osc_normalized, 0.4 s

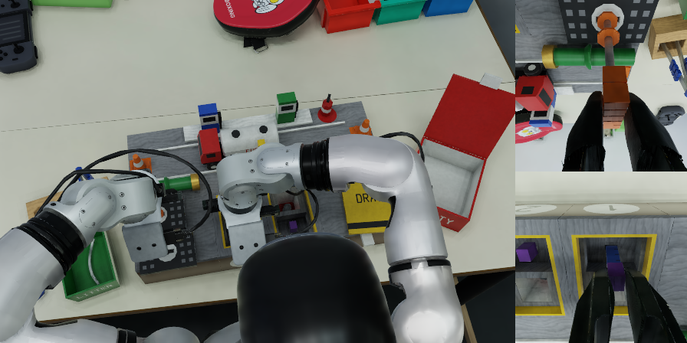R 237 38 111, -1 0 -100, -4 100 0, 11. L 285 175 185, 47 3 -88, -5 100 1, 13. Camera -55 55 849, 46 -7 -88, -14 -99 0

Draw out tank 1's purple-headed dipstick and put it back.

[0.009, 0.001, -0.003, 0.000, 0.000, 0.000, 0.95, 0.000, 0.000, 0.000, 0.000, 0.000, 0.000, 1.00]
